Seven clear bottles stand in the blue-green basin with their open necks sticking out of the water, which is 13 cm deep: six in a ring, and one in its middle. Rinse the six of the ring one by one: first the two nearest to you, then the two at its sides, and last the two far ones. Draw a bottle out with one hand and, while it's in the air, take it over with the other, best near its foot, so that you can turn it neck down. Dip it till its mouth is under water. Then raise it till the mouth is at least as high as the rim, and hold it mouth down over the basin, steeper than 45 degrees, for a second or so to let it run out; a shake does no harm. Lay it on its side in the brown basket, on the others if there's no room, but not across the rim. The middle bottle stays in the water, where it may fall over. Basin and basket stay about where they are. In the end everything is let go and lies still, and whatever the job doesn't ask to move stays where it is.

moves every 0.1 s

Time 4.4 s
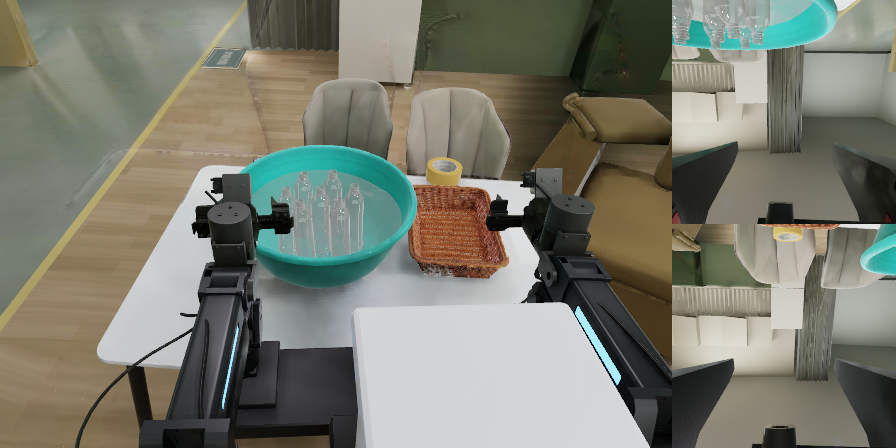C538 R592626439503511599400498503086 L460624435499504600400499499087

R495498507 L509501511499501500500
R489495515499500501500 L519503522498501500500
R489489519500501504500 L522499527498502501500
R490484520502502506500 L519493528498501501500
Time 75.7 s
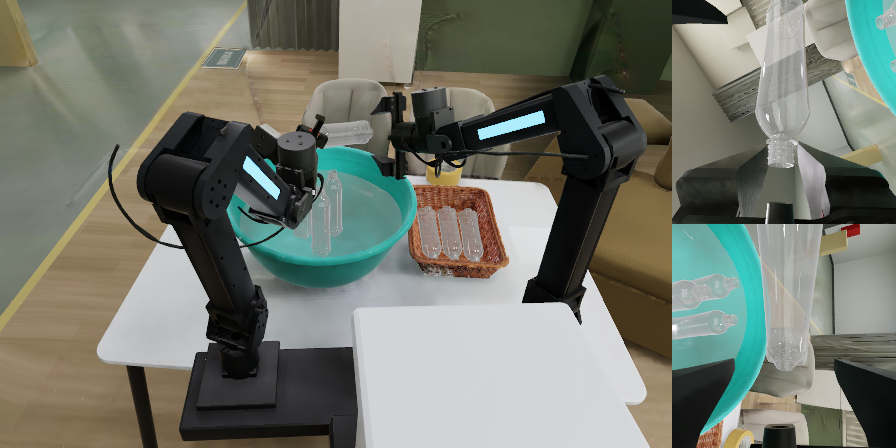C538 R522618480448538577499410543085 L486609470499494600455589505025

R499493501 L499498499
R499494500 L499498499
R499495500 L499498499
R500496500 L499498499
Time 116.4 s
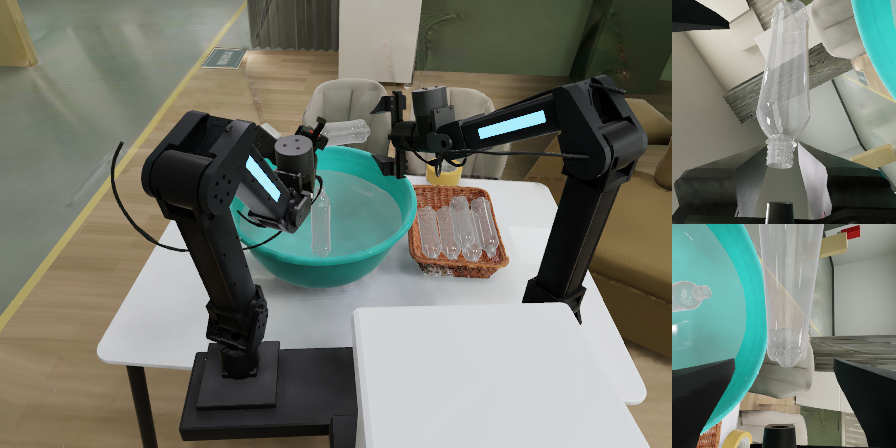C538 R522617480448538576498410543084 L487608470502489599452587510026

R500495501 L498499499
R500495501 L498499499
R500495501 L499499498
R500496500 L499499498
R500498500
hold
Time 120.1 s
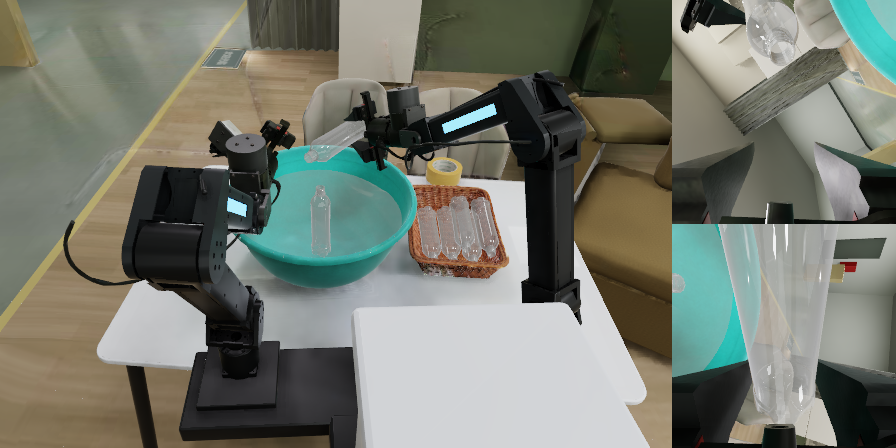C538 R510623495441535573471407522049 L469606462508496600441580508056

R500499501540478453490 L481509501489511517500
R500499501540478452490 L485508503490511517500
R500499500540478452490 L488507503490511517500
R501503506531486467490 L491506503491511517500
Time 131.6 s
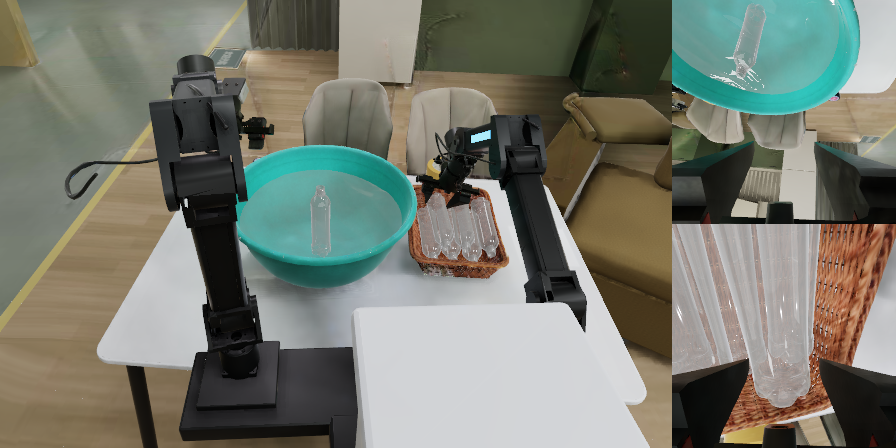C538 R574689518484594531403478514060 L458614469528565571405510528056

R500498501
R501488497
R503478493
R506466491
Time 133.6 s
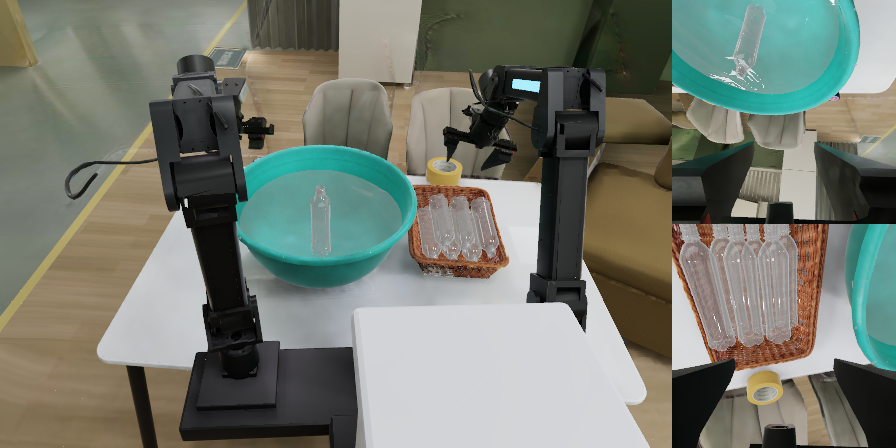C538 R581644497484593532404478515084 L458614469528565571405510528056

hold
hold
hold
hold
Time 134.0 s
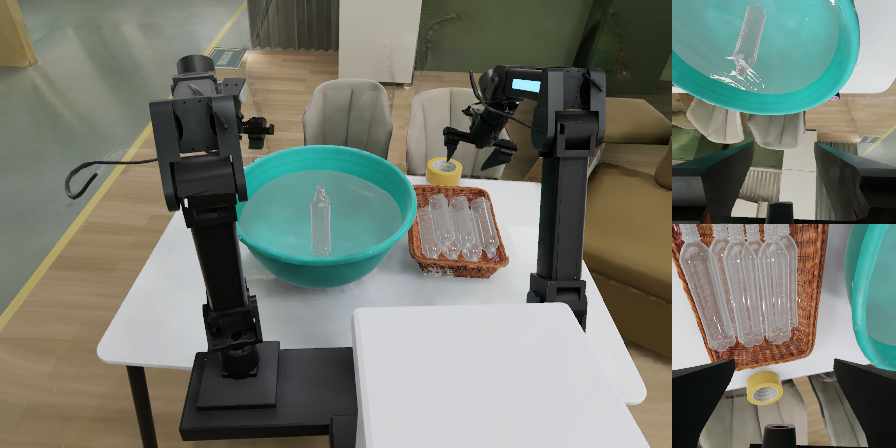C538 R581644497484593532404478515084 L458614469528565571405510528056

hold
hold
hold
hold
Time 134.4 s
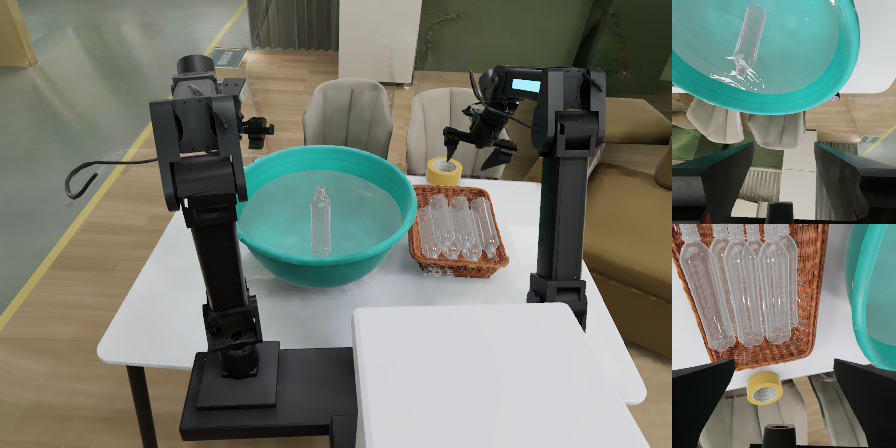C538 R581644497484593532404478515084 L458614469528565571405510528056

hold
hold
hold
hold
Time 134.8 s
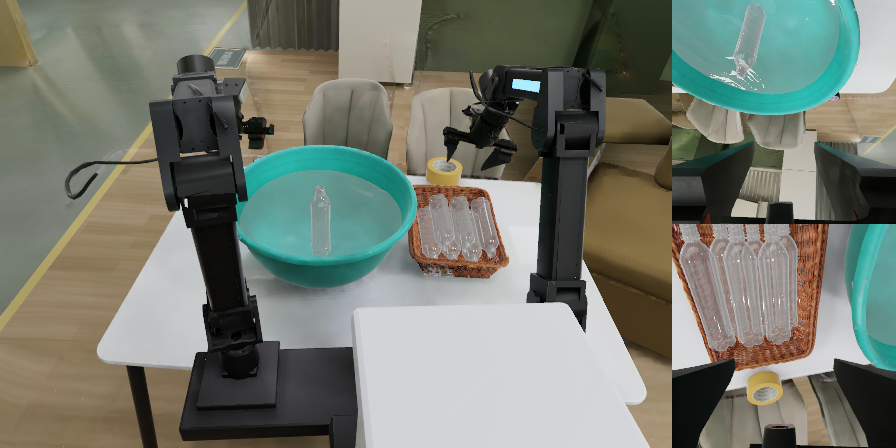C538 R581644497484593532404478515084 L458614469528565571405510528056

done
